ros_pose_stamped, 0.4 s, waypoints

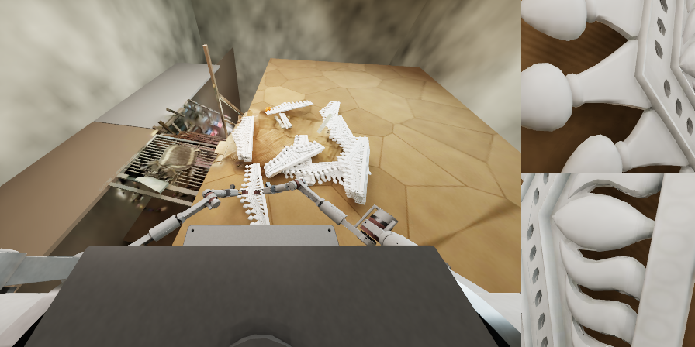R 588 9 77, 30 53 -79, 31 -84 -44, 78. L 586 125 73, 43 -43 -79, -10 -89 44, 78. Base. Camera 114 -1 956, 59 0 -81, 0 -100 0
right_pose: {position: {x: 0.5875, y: 0.0089, z: 0.0766}, orientation: {x: -0.940, y: -0.114, z: -0.192, w: 0.259}}
right_gripper: {position: 0.0777}
left_pose: {position: {x: 0.5862, y: 0.1254, z: 0.0729}, orientation: {x: 0.947, y: 0.004, z: 0.226, w: 0.230}}
left_gripper: {position: 0.0782}
base: {forward: 0.0000, left: 0.0000, turn_left: 0.000}

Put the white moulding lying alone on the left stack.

right_pose: {position: {x: 0.5836, y: 0.0092, z: 0.0338}, orientation: {x: -0.940, y: -0.114, z: -0.189, w: 0.259}}
right_gripper: {position: 0.0761}
left_pose: {position: {x: 0.5825, y: 0.1255, z: 0.0298}, orientation: {x: 0.947, y: 0.005, z: 0.223, w: 0.230}}
